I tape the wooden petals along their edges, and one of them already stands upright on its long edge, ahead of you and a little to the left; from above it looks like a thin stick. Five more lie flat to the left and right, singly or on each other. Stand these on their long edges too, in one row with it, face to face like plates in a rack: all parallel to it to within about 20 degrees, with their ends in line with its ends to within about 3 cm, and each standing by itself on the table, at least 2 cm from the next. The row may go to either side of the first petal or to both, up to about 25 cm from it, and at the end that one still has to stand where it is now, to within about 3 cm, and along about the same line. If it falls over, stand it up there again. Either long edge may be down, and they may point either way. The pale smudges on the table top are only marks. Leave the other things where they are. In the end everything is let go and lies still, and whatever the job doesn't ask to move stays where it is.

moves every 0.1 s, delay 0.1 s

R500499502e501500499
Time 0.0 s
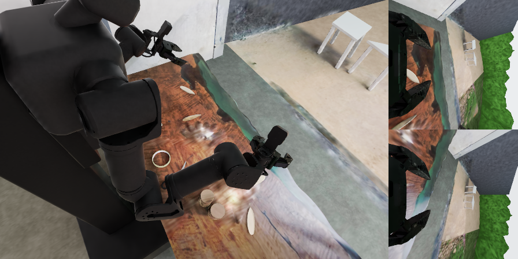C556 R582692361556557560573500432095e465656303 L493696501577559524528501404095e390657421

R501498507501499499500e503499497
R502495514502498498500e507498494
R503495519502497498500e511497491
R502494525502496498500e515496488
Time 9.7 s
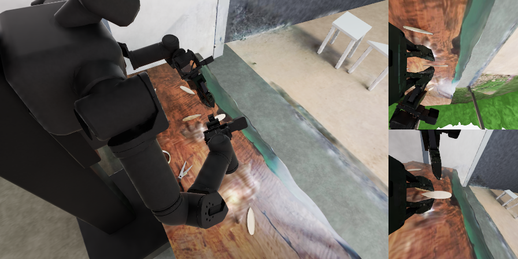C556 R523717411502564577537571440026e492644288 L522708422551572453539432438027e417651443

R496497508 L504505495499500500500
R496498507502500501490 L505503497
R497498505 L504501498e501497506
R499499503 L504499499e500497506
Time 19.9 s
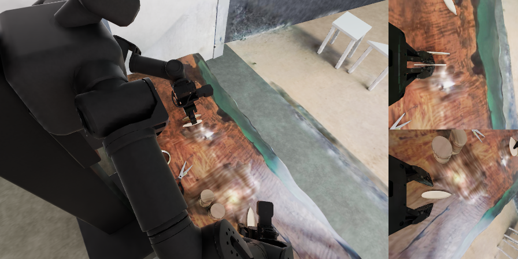C556 R556741296506591542599499488056e500614260 L499736420516599506535500406004e419649446

R500500501500500500470 L500504498
R501501500499500500487 L500502498
R500501498499500500492
R500500498499501500493
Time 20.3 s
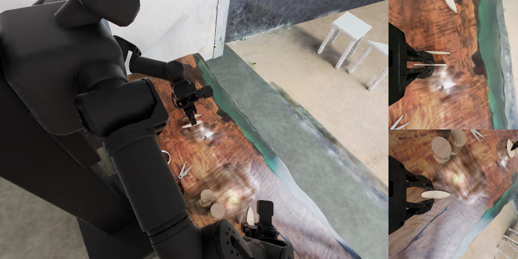C556 R556741296505591542599500488029e500614260 L499737420516599505535500406004e419649445

R500500498500501500493
hold
hold
hold
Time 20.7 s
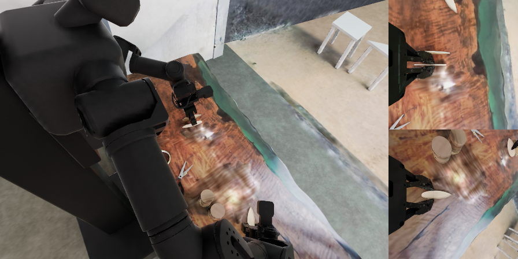C556 R556740296506591542599500488029e500613260 L499737420516599505535499406004e419649445

hold
R498492503500501501490 L500500500500499500514
R498484506501502502490 L499500500500499500514
R498481515502504503490 L499500500500500500512
R495484523503506505490 L500499500500500500506
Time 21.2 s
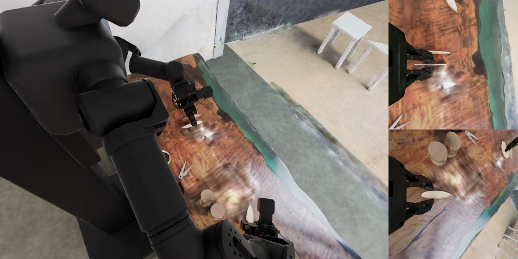C556 R555737299504590543599503485029e501610259 L499737419516599505535499406013e419649445

R491487531504506505490 L500494500
R493489531503506505490 L500490501
R492490531503506506490 L501486501
R494489533504506505490 L500484501
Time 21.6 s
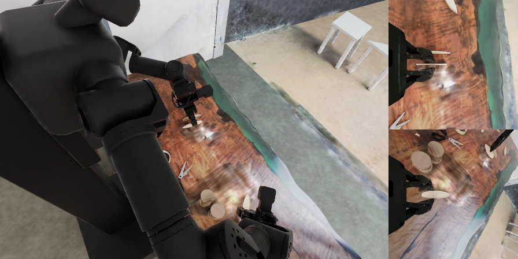C556 R551733310501588547596512475029e502607258 L499735419516599505535499407017e418649446

R495490533504506504490 L502483500497499498500
R494492533504506505490 L504484501494498496500
R493492535504507505490 L505484502493498496500
R493492536504507505490 L507484501493498496500
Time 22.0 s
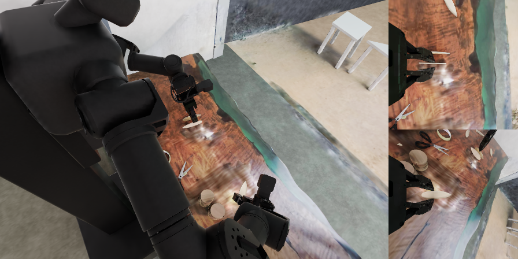C556 R548730323499586552592521467029e502608258 L500728419519598500537493407017e416649448

R493492536505506505490 L509485500493498496509
R494493536505506505490 L509486500492498496509
R493493535504507505490 L509486500492498496507
R493492536504507505490 L510486502493497496500
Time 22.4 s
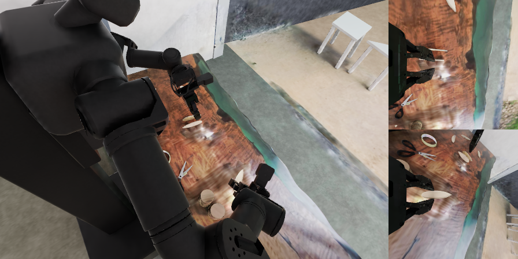C556 R544727336497582557586531459029e502611260 L504723418524596489539480410024e415648450

R492492535505506506490 L511487500493497496500
R493493535505506505490 L511488500493498496500
R494494535504507505490 L511488500493498496500
R492493536504507506490 L511488501493497496500
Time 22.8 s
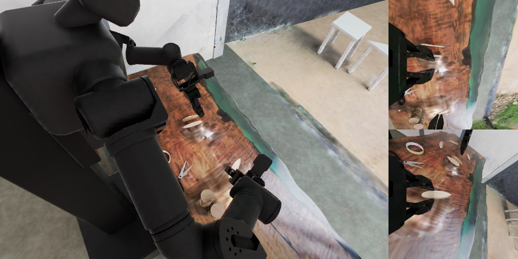C556 R541725350497579561578540453029e502616263 L508718417530593479540468414026e414647452

R492492536505506505490 L512488501493497496500
R493492536505506505490 L512489501493497496500
R492494535504507506490 L512489501493498496500
R492493535504507505490 L513489501493498496500
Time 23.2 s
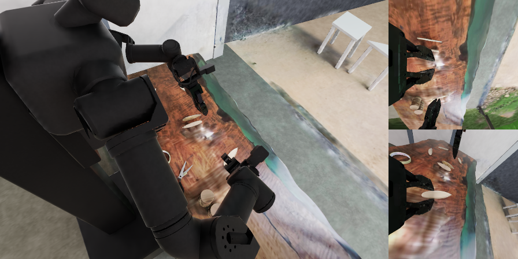C556 R537723363496575566569550448029e501623267 L513713416536588470541456420026e414646453

R492493535505506505490 L514490500493497496500
R491493535505506506490 L514490499493497496500
R492493535504507506490 L515491498492498496500
R492493535504507506490 L515492498492498496500
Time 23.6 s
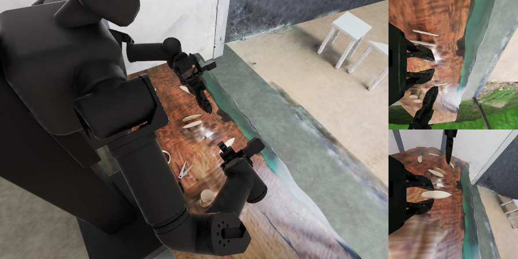C556 R534721377497571571559558444029e499629271 L518709414542582462541446427026e414646453

R492493534504507505490 L516493498493497496500
R492493534504507505490 L516495497493497496500
R492493532504506505490 L513499496494498496500
R494494527504505505490 L510503497496499497500
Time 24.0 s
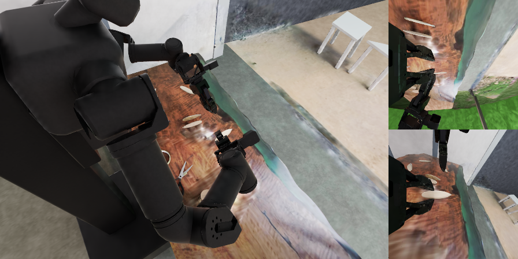C556 R530719390499567574549565442029e496636277 L524707412548575455540436435026e416646452

R497495521503504504490 L508503497496499498500
R499497512502502501490 L505501499
R500496511501502501490 L504502500
R498497511501502502490 L504502498
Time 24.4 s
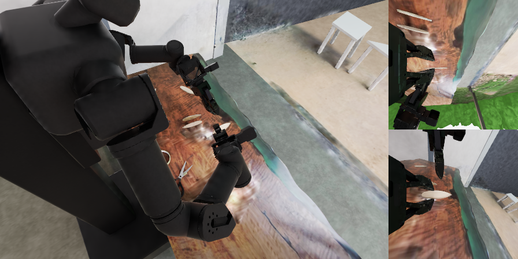C556 R529718397500564577543570442029e494639280 L527709411550572452539432438026e417647451

R498496511502502502490 L503502498
R499498508 L503502499
R500498508501502501490 L503502499
R499498508 L503501499
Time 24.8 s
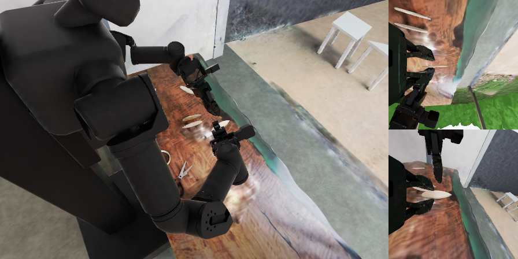C556 R527717401500563578540572443029e493641282 L528710410550572452539432438026e418647450

R499498507501502501490 L503501499
R499498507 L503501499
R499499504 L502500499
L501499501
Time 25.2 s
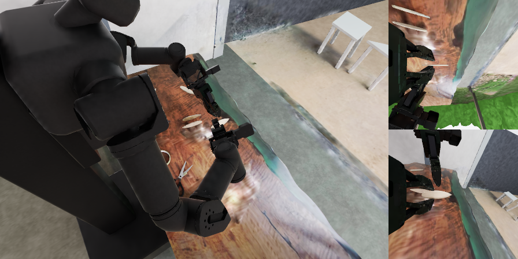C556 R527716404501562579537573442029e493642284 L528711410550572452539432438026e419647450

L501498501
L501498501
L501499501
L501499501
L501498501
L501498501
L501499501
L501499501
L501498501
L501498501
L501499501
L505503499
L508506497500499500500
L508506496
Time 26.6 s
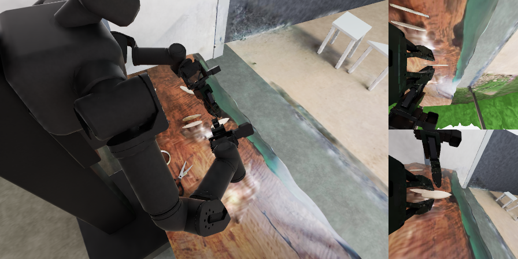C556 R527716404501562579537573442029e493642284 L529712409550572452539432438026e420647449

L506504497499499501500
L505503499
L505503499500499500494
L505504498500500499494
